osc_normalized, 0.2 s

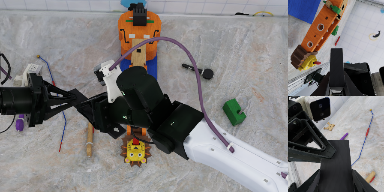R 303 121 220, 34 81 -48, 66 -57 -50, 37. L 315 159 220, 26 -87 -42, 41 -30 86, 13. Camera 1 8 841, 47 -2 -88, 1 -100 2

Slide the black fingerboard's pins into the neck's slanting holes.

[0.012, -0.010, -0.008, 0.000, 0.000, 0.000, 1.00, 0.000, 0.000, 0.000, 0.000, 0.000, 0.000, 0.52]
